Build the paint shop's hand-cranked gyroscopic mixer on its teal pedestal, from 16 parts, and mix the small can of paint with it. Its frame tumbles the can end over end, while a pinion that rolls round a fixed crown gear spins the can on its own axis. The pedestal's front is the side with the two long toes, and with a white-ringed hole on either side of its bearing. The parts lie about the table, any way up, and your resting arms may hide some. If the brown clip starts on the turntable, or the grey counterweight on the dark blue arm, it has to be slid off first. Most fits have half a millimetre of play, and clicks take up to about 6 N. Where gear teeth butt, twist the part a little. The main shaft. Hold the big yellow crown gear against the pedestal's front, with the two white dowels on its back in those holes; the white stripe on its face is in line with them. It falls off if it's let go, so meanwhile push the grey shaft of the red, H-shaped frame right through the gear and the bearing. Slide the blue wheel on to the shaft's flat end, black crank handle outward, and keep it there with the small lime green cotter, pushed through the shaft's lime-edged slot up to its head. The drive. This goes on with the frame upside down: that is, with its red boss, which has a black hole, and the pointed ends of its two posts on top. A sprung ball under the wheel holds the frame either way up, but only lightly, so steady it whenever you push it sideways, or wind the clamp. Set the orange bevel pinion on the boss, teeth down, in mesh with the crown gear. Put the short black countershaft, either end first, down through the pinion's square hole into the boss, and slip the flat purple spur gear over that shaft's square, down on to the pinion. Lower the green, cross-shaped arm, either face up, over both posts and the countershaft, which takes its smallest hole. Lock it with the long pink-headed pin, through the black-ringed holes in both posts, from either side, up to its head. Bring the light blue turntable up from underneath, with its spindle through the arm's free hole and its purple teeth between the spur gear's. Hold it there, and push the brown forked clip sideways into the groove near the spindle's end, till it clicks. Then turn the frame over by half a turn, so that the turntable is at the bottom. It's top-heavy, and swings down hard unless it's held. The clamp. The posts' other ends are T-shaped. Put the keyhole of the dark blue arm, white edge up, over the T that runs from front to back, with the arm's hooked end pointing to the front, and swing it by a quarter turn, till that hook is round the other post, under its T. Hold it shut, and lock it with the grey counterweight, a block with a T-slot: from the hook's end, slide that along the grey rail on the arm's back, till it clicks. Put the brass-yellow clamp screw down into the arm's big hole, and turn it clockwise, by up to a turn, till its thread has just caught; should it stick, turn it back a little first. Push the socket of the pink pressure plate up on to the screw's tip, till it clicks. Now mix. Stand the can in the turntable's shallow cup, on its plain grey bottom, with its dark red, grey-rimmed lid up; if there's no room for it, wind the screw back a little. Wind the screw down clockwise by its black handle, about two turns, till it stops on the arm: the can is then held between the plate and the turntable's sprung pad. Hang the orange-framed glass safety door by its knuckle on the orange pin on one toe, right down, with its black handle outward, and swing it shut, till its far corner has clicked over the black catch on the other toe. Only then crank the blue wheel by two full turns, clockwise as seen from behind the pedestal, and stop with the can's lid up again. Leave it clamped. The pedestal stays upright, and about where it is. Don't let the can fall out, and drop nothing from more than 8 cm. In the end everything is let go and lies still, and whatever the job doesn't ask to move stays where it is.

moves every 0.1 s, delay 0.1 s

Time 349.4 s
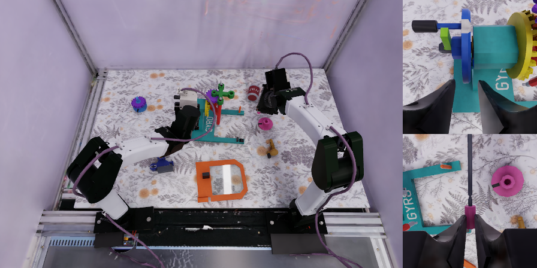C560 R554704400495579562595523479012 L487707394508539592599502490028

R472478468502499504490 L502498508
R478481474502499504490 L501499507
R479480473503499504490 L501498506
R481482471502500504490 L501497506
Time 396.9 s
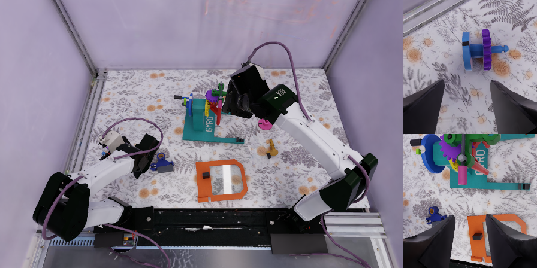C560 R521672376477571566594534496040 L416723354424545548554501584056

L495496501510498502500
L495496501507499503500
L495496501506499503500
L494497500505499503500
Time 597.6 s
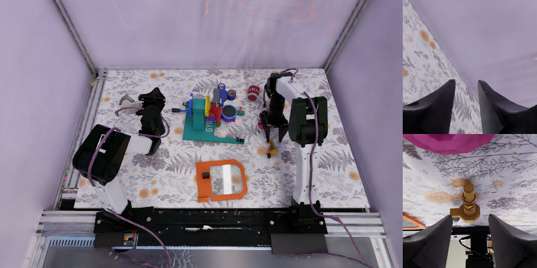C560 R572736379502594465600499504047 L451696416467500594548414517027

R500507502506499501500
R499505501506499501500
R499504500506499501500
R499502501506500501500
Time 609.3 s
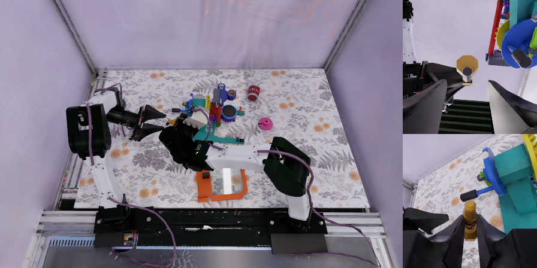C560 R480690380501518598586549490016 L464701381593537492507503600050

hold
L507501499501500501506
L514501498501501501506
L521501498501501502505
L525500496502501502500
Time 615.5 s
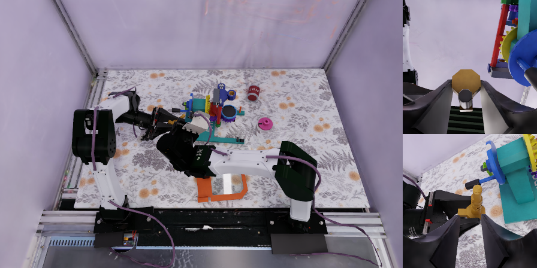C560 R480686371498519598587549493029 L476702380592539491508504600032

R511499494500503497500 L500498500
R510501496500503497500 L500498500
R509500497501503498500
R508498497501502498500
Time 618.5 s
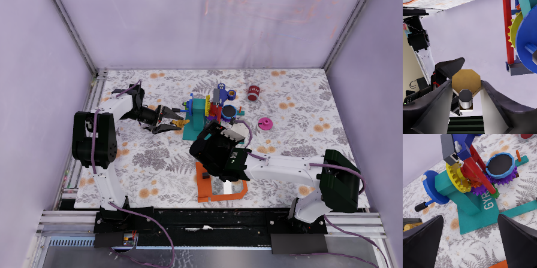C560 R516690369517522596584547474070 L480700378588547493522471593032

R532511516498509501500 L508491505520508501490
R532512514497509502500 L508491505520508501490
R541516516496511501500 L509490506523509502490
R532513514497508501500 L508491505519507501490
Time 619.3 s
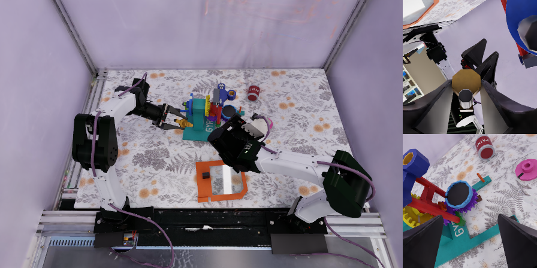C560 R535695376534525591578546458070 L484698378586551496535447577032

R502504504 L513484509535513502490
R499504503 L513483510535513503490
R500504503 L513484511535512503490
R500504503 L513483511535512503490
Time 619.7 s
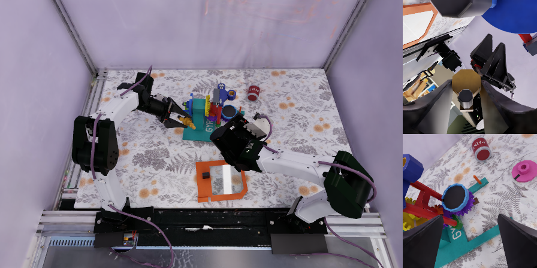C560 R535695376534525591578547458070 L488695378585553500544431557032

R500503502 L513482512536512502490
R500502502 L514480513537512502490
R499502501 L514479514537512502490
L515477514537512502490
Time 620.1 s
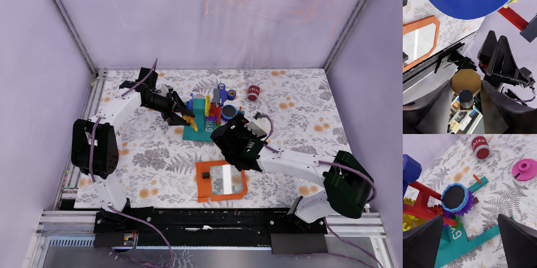C560 R535696377533527590577547458070 L491692378584555505550420534032

L515475515538512502490
L515474515538511502490
L515473515538511502490
L515471516538511501490
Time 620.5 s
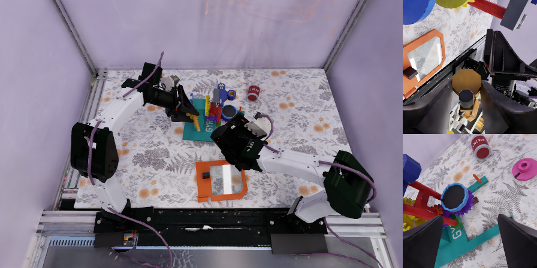C560 R535696377533527590577547458070 L494688379583555510554416506032

L515469517539511501490
L515468518539510501490
L515466517539510501490
L516463517540509501490
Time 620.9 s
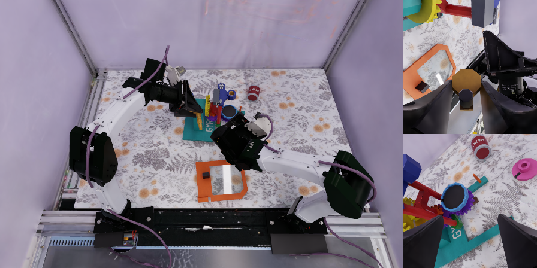C560 R535696377533527590577547458070 L497684381583553516555419479032

L516460517540509500490
L516459517540509500490
L516456517541508500490
L516455517541507500490
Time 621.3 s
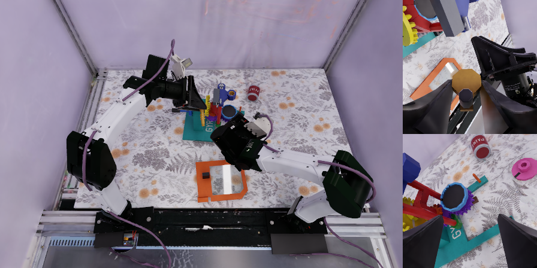C560 R535696377533527590577547458070 L501677382585548522553429453032

L517453515541507500490
L517450515541507499490
L521454521541506499490
L524460526541505498490
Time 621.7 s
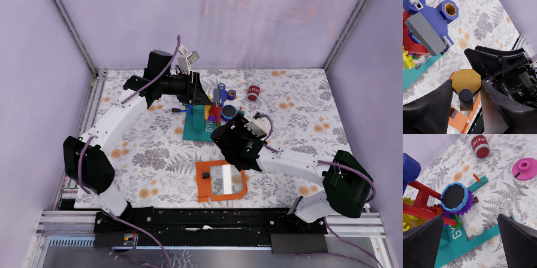C560 R535696377533527590577547458070 L505669383586542528549446432032

L530468531541504498490
L535474535541504498490
L539479538541503498490
L540485539539502498490
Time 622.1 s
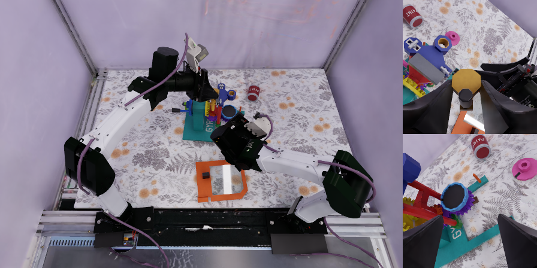C560 R535696377533527590577547458070 L512664387588532534544469416032

L531490535531501498490
L528489531528500497490
L525487528526499496490
L526487525526499496490
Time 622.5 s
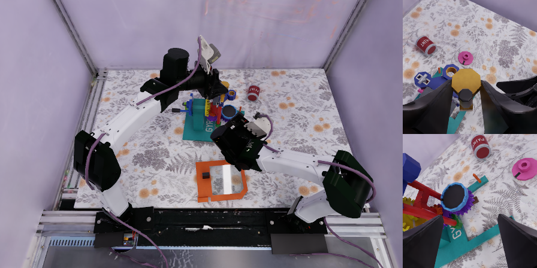C560 R535696377533527590577547458070 L519663392589525537541486410032

L524492521522499497490
L519498519518499498490
L515503518515498498490
L513506517513498498490
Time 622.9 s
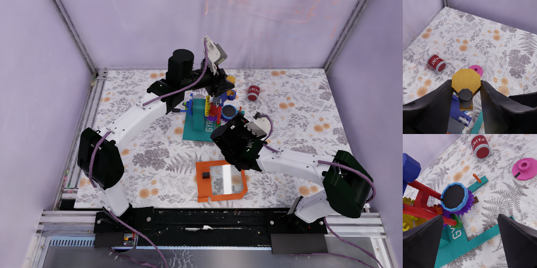C560 R535696377533527590577547458070 L524661395590517540540500408032

L514508516511498498490
L512509514510498498490
L510509513508498498490
L508507512507498499490
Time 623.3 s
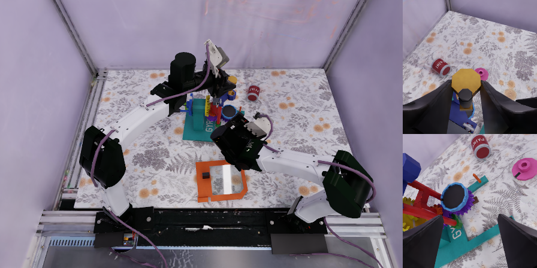C560 R535696377533527590577547458070 L525664397590515540540503409032

L508503511507498499490
L508500511507498498490
L508500511507499498490
L508501510506499499490
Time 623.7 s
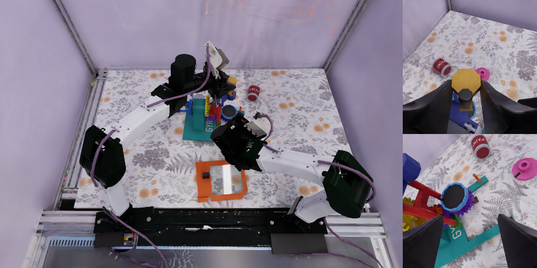C560 R535696377533527590577547458070 L525664397590514541541504409032

L508502510506499499490
L507503509505499499490
L505499506504499499490
L502495503503499499490
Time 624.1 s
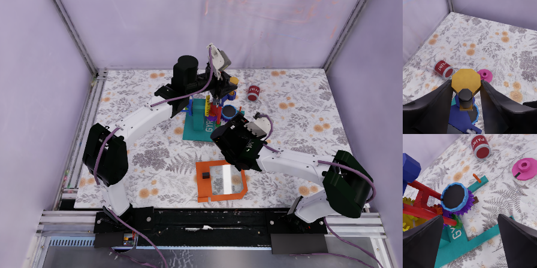C560 R535696377533527590577547458070 L528667399590513541540507409032

L500493501
L500495500
L499496499
L499497499
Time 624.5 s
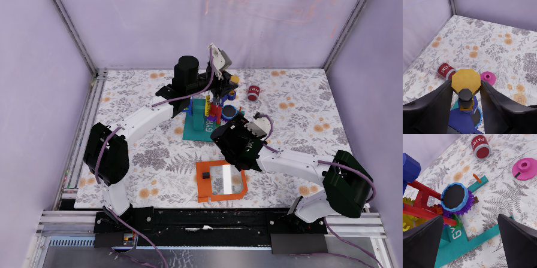C560 R535696377533527590577547458070 L528666400590512542541508409032

L499497499
L500497499
L500497499
L500497499
L499497499
L499497499
L499497499
L499497499
L499499500
L499502500
L499502501
L498503501500499499490
L498504501
L498505501
L498506501
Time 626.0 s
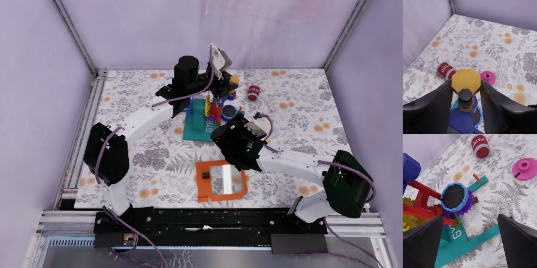C560 R535696377533527590577547458070 L528666400590512542541508409032

L499508501
L498510501
L498512501
L498513501
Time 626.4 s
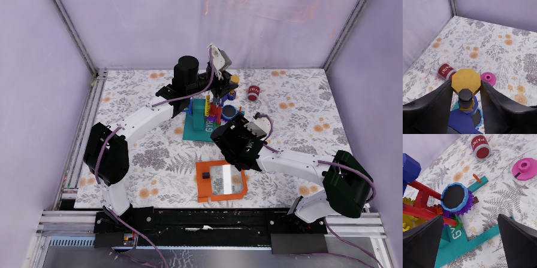C560 R535696377533527590577547458070 L528666400590511542541509409032

L498513501
L498512501
L498513501
L498513501
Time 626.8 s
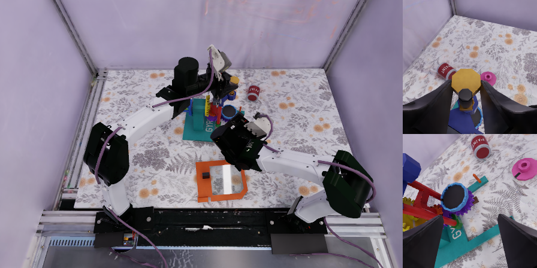C560 R535696377533527590577547458070 L528667400590511542541509409032

L498513501
L498513501
L498513502
L498514502
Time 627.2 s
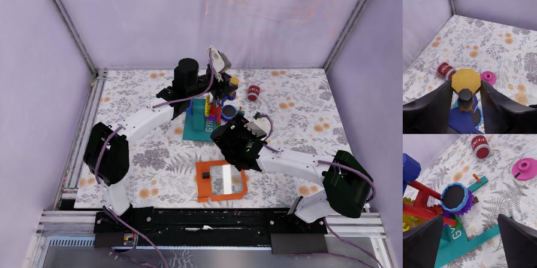C560 R535696377533527590577547458070 L528668400590511542541509409032

L498514502
L498516502
L498518502
L498517502
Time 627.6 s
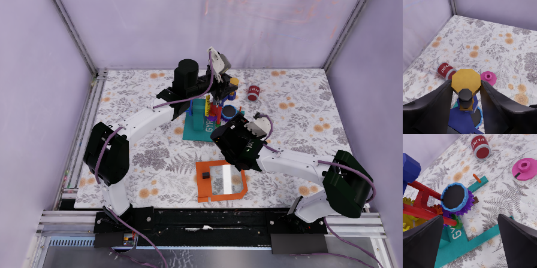C560 R535696377533527590577547458070 L528669400590511542541509409032

L498515502
L498513503
L498513503
L498513502
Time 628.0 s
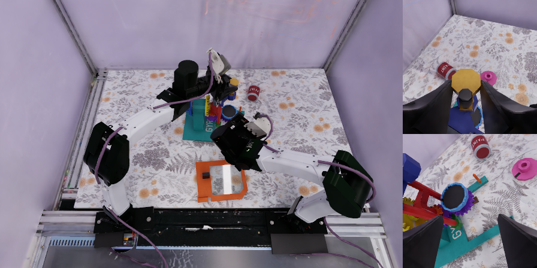C560 R535696377533527590577547458070 L528669400590511542541509409032

L498514503
L498513502
L499509502
L500506502
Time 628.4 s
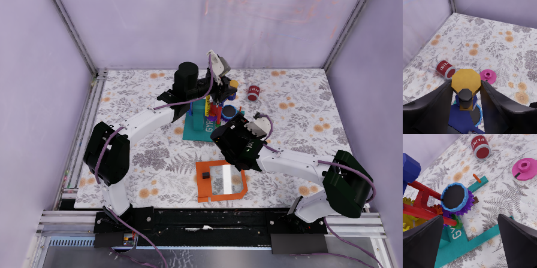C560 R535696377533527590577547458070 L527671399590511542541509409032

L500504502
L500504502
L500504501
L499502501
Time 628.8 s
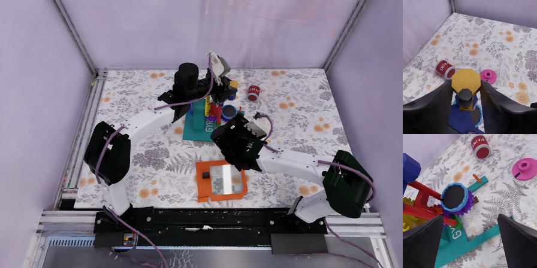C560 R535696377533527590577547458070 L528672400590511542541509409032

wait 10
L499501501
L499502501499499500490
L499503501
L499504501
L499506501
L500509501
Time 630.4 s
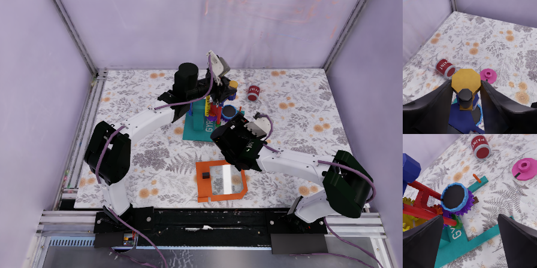C560 R535696377533527590577547458070 L527672400590511543542508410032

L500511501
L499514501
L499515501
L500511501
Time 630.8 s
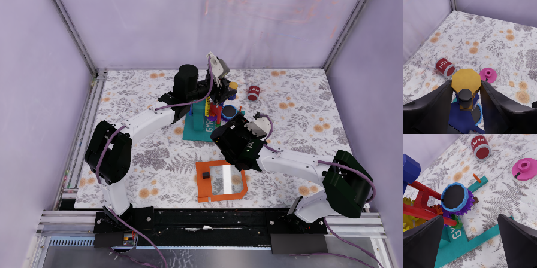C560 R535696377533527590577547458070 L527676400590512543542507410032

L499506501499500500490
L499503501
hold
L499502501
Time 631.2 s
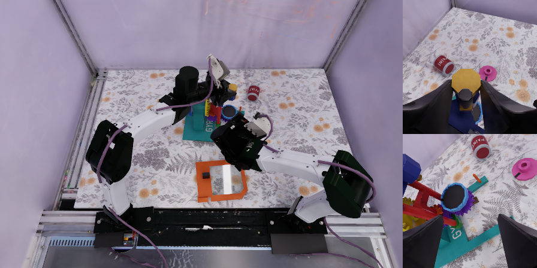C560 R535696377533527590577547458070 L527677400590512543542506410032

L499502501
L499502501
L499502501
hold
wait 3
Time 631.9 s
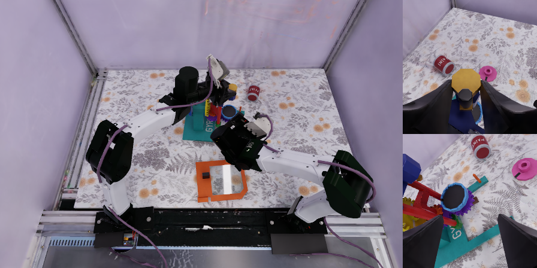C560 R535696377533527590577547458070 L527677400590512543542506410032

hold
L499499500500500500530
L499497499500499500530
L499497499500499500528
L502497497
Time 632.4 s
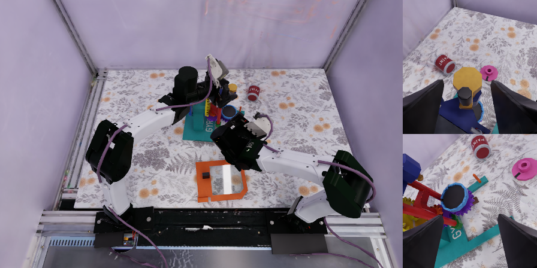C560 R535696377533527590577547458070 L526677401589512543543506410061

R500495502497498499500 L501495494
R499490503494495497500 L498493493
R499479504488490494500 L491489489
R499470504483485492500 L485483486
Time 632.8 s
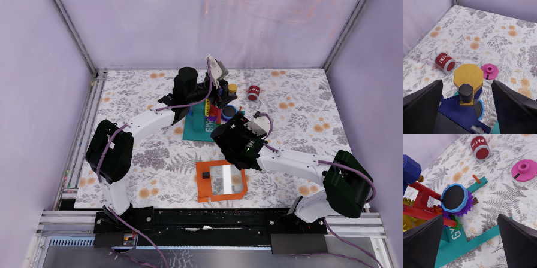C560 R535694378533528590579544457070 L526679401589514544543505410061

R502463500480481490500 L475476478501500499500
R505461495479477489500 L470466470503499498500
R506468488480476488474 L471470461504496498500
R507474484480476488474 L474480457505494498500
